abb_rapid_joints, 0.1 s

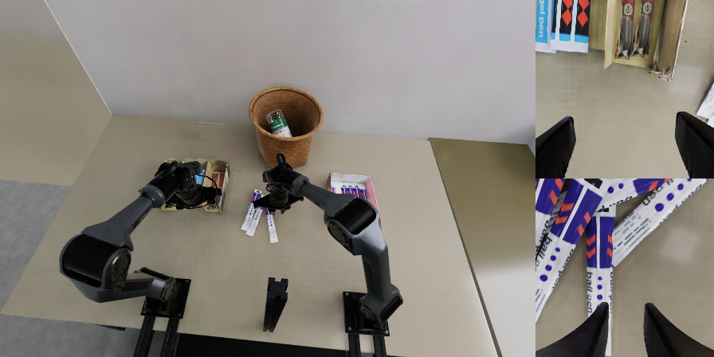R joints 47 122 -88 0 61 28, 295 -15 67, 1 -1 -100, 26 -97 2, 23. L joints -13 77 -49 -1 55 -23, 256 234 146, 22 -5 -97, 22 -97 10, 69. Camera -153 4 926, 56 2 -83, 8 -100 3
T_ROB_R: MoveAbsJ [47.2,121.9,-87.5,0.4,61.4,27.7], vmax, fine, tool0;
T_ROB_R: g_MoveTo 23.3;
T_ROB_L: MoveAbsJ [-13.4,76.7,-49.4,-0.8,55.1,-23.0], vmax, fine, tool0;
T_ROB_L: g_MoveTo 69.2;

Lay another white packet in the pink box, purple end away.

T_ROB_R: MoveAbsJ [50.3,124.2,-92.0,1.2,64.2,31.2], vmax, fine, tool0;
T_ROB_R: g_MoveTo 23.4;
T_ROB_L: g_MoveTo 70.1;
